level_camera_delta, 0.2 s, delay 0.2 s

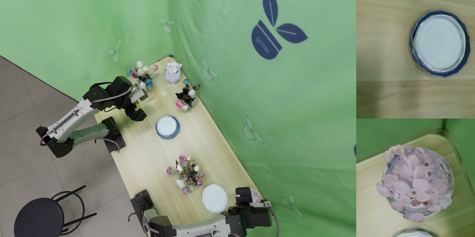R 312 860 -176, 51 86 7, 14 0 -99, 93. L -184 847 261, 53 85 -1, 51 -33 -79, 93. Camera 1035, 0 97 24, 100 0 0

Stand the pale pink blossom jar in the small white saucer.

R501551502500500500501 L500500500500500500501
